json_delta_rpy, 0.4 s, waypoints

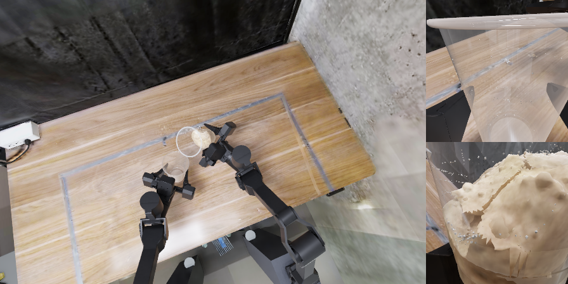R 588 -107 179, 89 44 -8, 40 -71 58, 51. L 509 31 118, 75 -56 -35, -62 -79 -5, 71. Camera 325 -44 932, 27 -11 -96, -37 -93 0

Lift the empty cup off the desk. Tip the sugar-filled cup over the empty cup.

{"right": {"position": {"x": 1.3, "y": 4.6, "z": 4.8}, "rotation": {"roll": -2.1, "pitch": -1.0, "yaw": 1.1}, "grip": 0.51}, "left": {"position": {"x": -5.5, "y": -6.2, "z": 0.5}, "rotation": {"roll": 0.5, "pitch": 0.5, "yaw": -1.4}, "grip": 0.74}}
